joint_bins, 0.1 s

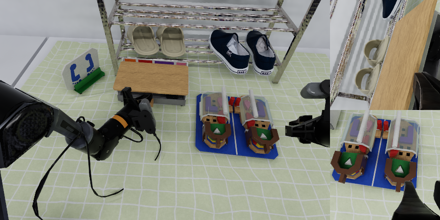R joints 5 55 -41 0 39 0, 270 -278 202, 65 5 -76, 8 -100 0, 25. L joints -27 117 -41 2 -66 68, 431 80 98, 88 -46 -11, -26 -27 -93, 0. Camera -20 18 579, 64 1 -77, 5 -100 2

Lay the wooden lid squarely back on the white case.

128 128 128 128 128 128 66 126 128 128 124 128 90 0
